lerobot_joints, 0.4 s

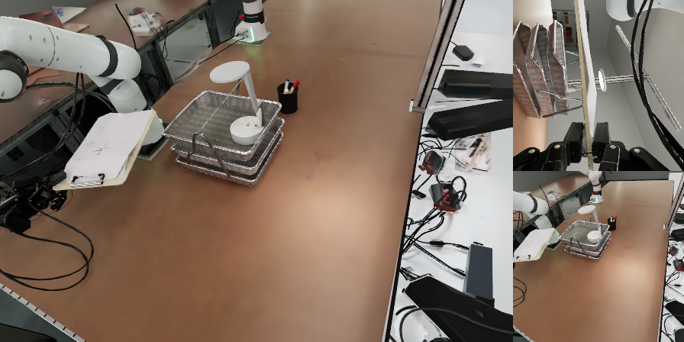R joints -89 51 -14 -93 45 43 108, 111 -369 208, 59 77 23, -12 -20 97, 10. Camera 874 -568 739, -37 57 -74, 90 43 -12
{"j1.pos": -89.1, "j2.pos": 51.3, "j3.pos": -13.8, "j4.pos": -92.6, "j5.pos": 44.5, "j6.pos": 43.1, "j7.pos": 108.4, "grip.pos": 15}

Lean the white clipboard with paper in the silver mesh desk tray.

{"j1.pos": -82.3, "j2.pos": 49.6, "j3.pos": -10.1, "j4.pos": -89.9, "j5.pos": 42.2, "j6.pos": 41.8, "j7.pos": 109.3, "grip.pos": 0}
